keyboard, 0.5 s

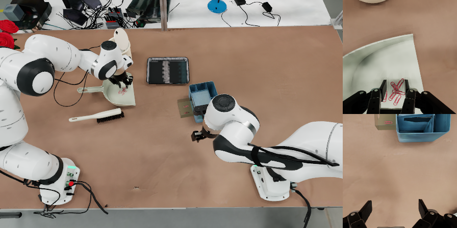R 162 955 308, 1 100 0, 98 -1 20, 88. L -287 1119 690, -1 100 -1, 100 1 -5, 39. Camera 1141, 0 91 41, 100 0 0

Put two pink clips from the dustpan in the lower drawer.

L> d1 x1
